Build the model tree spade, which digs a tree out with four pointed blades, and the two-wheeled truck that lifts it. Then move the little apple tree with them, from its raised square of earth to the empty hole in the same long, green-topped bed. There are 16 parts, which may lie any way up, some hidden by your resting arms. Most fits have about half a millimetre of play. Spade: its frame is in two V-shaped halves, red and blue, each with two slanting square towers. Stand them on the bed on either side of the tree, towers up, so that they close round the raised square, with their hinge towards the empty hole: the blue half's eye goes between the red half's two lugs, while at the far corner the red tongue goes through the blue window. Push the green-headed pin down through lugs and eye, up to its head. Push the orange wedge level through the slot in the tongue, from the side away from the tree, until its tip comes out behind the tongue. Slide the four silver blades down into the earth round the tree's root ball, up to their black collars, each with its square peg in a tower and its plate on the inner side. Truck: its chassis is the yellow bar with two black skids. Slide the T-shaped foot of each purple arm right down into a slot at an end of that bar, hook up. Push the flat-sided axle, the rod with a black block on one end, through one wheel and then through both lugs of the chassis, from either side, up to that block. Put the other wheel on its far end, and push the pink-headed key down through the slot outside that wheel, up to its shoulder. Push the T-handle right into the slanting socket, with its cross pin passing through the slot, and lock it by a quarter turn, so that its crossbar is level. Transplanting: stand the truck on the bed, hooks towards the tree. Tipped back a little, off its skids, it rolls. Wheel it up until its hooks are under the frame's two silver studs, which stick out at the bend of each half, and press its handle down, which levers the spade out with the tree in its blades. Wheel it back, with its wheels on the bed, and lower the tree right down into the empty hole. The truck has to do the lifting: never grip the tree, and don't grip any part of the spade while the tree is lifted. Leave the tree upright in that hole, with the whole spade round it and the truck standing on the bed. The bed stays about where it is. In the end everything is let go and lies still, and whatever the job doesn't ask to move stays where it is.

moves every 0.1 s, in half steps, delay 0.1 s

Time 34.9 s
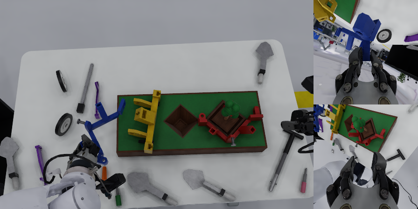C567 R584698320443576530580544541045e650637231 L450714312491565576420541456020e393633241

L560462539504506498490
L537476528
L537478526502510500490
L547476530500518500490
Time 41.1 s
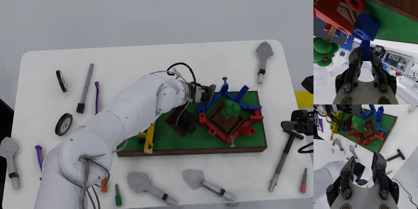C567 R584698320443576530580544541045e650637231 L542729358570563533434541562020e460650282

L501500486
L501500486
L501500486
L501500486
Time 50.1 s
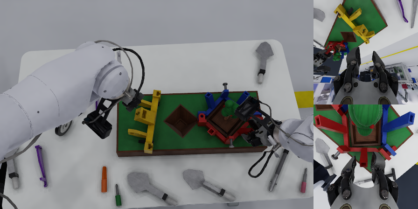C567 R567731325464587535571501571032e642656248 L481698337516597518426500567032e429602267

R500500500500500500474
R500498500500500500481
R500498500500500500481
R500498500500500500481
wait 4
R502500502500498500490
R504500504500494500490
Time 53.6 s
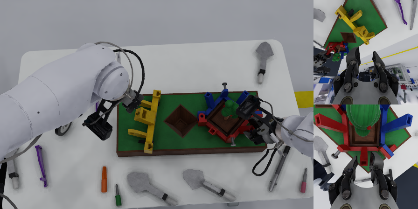C567 R569730326463587533567501574031e642655248 L481699335515597517424501564035e429602267

R517452485 L489540445484476505500
R512464491 L492532458488484503500
R505476488506502510500 L492532458486486503500
R501478480507504518500 L486540449484478503500
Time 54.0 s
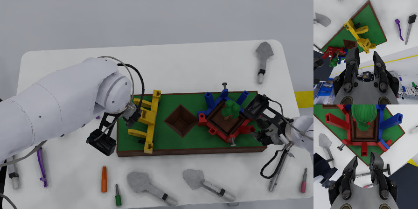C567 R571723323461586534568501574031e645651244 L479705327511599509415504553036e428603268

R507486480503502512500 L490534455486482503500
R501490478507502518500 L492534456486482503500
R493490476511504529500 L490538449484478505500
R499500474505504518500 L492534456488484503500
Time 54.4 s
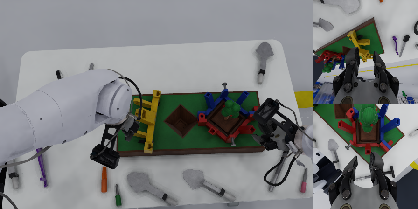C567 R571719320450577540568507573031e648646237 L476712317507600500408506539036e427605268

R499502472505504518500 L490532457488484503500e486522503
R493494472511504529500 L488540447484478503500
R499502474505504520500 L494534454486482501500
R499504472505504520500 L494532456486482503500
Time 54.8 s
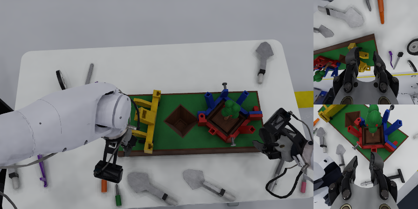C567 R570719315439565546569514571031e650641231 L474719308505599491404507526036e425609269

R491494472511504529500 L490538449484478505500
R499504472505502520500 L492534458488484503500
R497502472505502520500 L490534455488484503500
R497496474509504526500 L488538447484478503500
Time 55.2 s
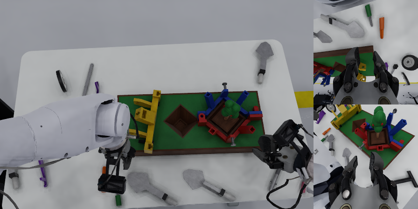C567 R568717310430550551567522571031e651639228 L472726299504598482401506512036e424613270

R499504476505504518500 L490532455486482503500
R501504476505504520500 L490534457486482503500
R497494474511504529500 L490540447484478503500
R499504476505504520500 L490532455488482503500
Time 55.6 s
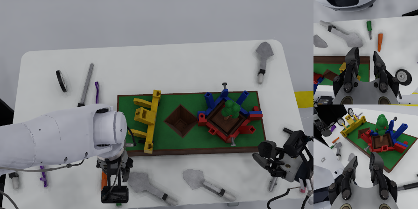C567 R567715306424533556564529571031e651639227 L470733290505596473400504497036e422618270

R495504474505504522500 L492534458488484503500
R493494472511504529500 L492542454486482503500
R495504474505502518500 L494534466490488504500
R495502476505502520500 L497528480496494502500
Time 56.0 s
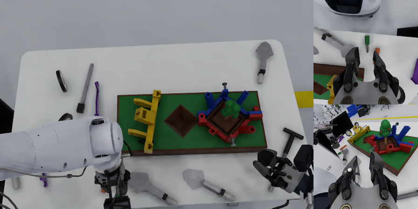C567 R566715300421516559561536571031e650643228 L469740281507593465401501485036e420624271

R493494472510504533500 L501532486
R492500462510506535500 L501522488
R492502464510506533500 L500508496
R495504478507502520500
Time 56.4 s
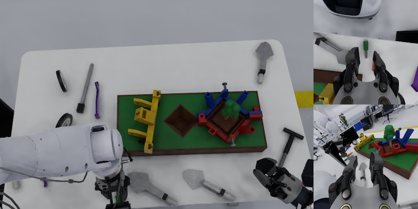C567 R565713294422493562554543572031e649650229 L468745278507593464401500483036e420627271

R497504482505502516500 Le512490507
R497496484507504518500 Le514490507
R493500482503502516500 L498500504
R497500484503502514500
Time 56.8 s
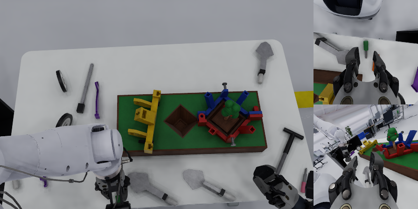C567 R565713291425480563550546573031e647657230 L468745278507593464401500483036e421627272

R499498486505502514500
R497500486505500514500
R497500486505502514500
R496500490502502508500
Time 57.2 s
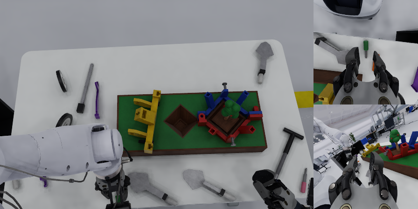C567 R564712288429469563546548575031e645662230 L469745279507593464402500483036e421626272

R496502496e499510488
Re499506488
hold
hold
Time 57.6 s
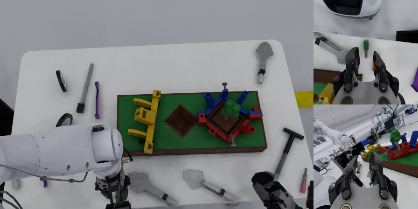C567 R564712287430468564545549574031e644664228 L469745279507593464402500483036e421626272

hold
hold
hold
hold
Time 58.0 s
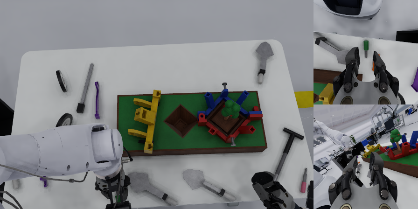C567 R564712287430468564545549574031e644664228 L469745279507593464402500483036e421626272

hold
hold
L500506498
L500510496
L500512494
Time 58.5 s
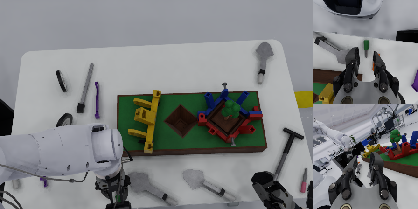C567 R564712287430468564545549575031e644664228 L469745279507593464402501483036e421627272

L500512492
L500514492
L500512492498498500500
L500512492
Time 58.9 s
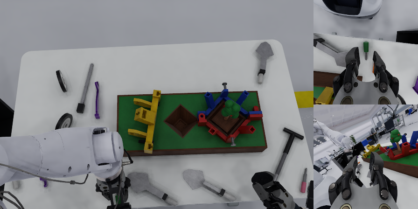C567 R564712287430468564545549575031e644664228 L469748278507593464402500482036e421628272

L500514494
L502512494
L502512494
L502514492
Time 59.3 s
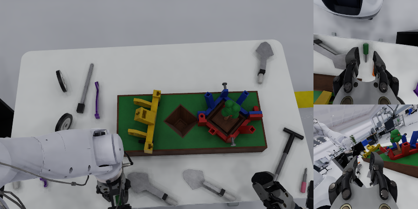C567 R564712287430468564545549575031e644664228 L469750277507593464402500482036e422630273

L502512492e510502506
L502510492e510502506
L498512494
L500512496
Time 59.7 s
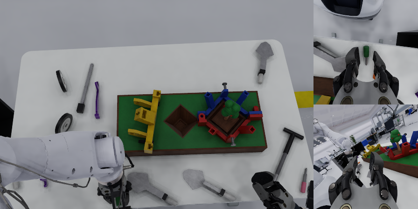C567 R564712287430468564545549575031e644664228 L469752276507593464402500482036e423631274

L500512492
L500514492
L500512492
L500506496
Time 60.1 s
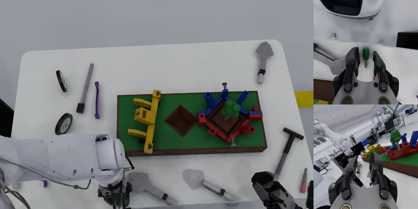C567 R564712287430468564545549575031e644664228 L469755275507593464402500482036e423632274

hold
hold
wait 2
L500502498500500500464
L500500498500500500464
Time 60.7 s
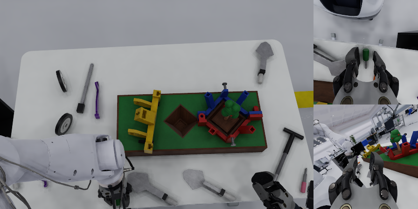C567 R564712287430468564545549575031e644664228 L469755275507593464402500482030e423633274

L500500498500500500477
L500500500500500500485
L500500500500500500485
L500500500500500500485
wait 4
R492494510502500502500 L500486500
R481490519 L500474500
